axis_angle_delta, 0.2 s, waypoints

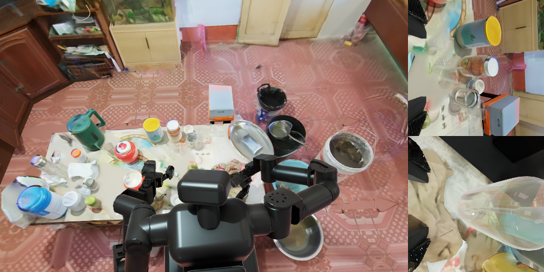R 239 -158 23, -24 40 -89, 85 52 1, 65. L 368 211 223, 80 -16 -58, -19 -98 1, 82. Camera -123 16 1335, 50 -3 -87, -10 -100 -2

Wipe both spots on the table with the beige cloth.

right position: 0.7 0.7 -0.1; rotation: 0.01 0.20 -0.98 3.0; gripper: 6.3
